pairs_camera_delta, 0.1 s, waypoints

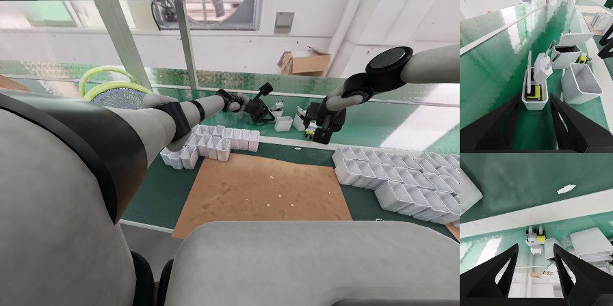R 315 -89 533, 16 40 90, -91 -29 29, 61. L 182 -169 656, 89 23 40, 14 70 -70, 50. Base. Camera 375, 0 -70 -71

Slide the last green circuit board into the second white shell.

R: position x=+0 y=+0 z=+0 grip=+1 | L: position x=+1 y=+0 z=+0 rotation rx=-0.3 ry=+0.6 rz=+0.3 grip=+2 | base forward=+0 left=+0 turn_left=+0.0
